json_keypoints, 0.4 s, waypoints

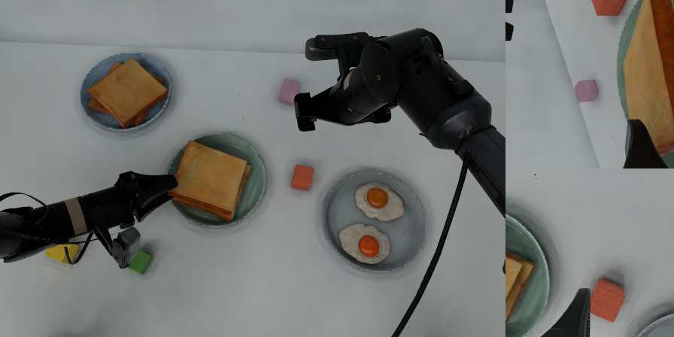R 399 -112 158, 22 14 -97, 21 -97 -9, 86. L 293 146 88, 47 -80 -37, -22 30 -93, 30. Camera 101 -3 697, 36 2 -93, 4 -100 0
{"right": {"points": [372.9, -129.1, 273.7, 388.1, -60.8, 162.7, 410.0, -164.1, 152.8]}, "left": {"points": [236.7, 242.2, 132.6, 287.2, 153.1, 65.4, 298.0, 138.2, 111.6]}}

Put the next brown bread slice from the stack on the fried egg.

{"right": {"points": [373.1, -129.3, 273.8, 388.3, -61.1, 162.8, 410.2, -164.2, 153.0]}, "left": {"points": [235.7, 244.1, 134.6, 278.0, 170.8, 45.9, 292.9, 146.5, 87.3]}}
